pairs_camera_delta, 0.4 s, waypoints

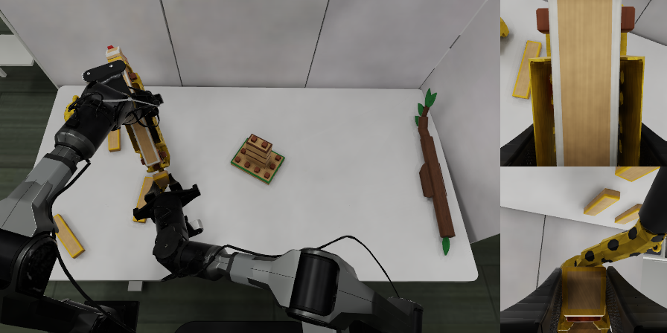R -199 40 759, -30 -55 78, -93 37 -9, 31. L -261 -126 748, -12 -12 99, 93 -35 7, 63. Camera 856, 2 -43 -90

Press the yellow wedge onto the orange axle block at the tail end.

R: position x=-1 y=-5 z=-2 rotation rx=+0.4 ry=-0.3 rz=+0.1 grip=-31 | L: grip=-40
